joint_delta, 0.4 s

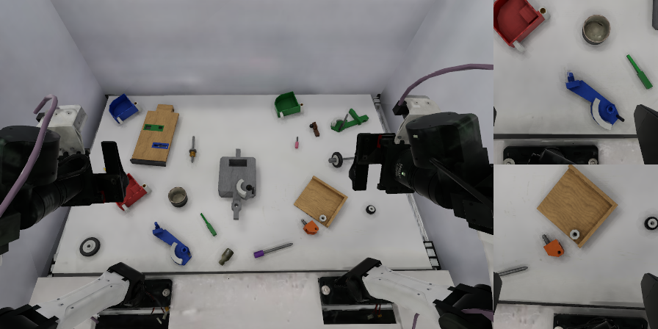R joints 31 62 107 -91 19 22, 167 -257 377, 74 5 -67, 3 -100 -4, 93. L joints -27 59 107 -92 -19 -19, 153 278 380, 76 -2 -65, 0 -100 3, 93. Camera -109 9 852, 53 -2 -85, -2 -100 1

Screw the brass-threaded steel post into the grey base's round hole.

R495495503508500492500 L531497435564523519490
